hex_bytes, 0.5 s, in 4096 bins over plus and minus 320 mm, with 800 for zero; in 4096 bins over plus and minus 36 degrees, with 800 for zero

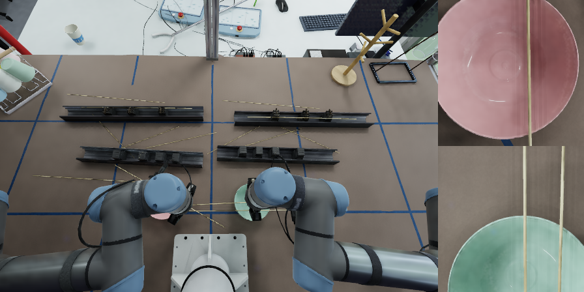R 126 710 71, 0 100 0, 4 0 -100, 19. L -100 711 57, 0 100 0, 46 0 89, 19. Camera 808, 2 93 37, 100 -2 0

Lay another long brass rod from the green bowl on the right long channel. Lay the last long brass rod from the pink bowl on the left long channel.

802800837800800800C7A80080083A800800800C79
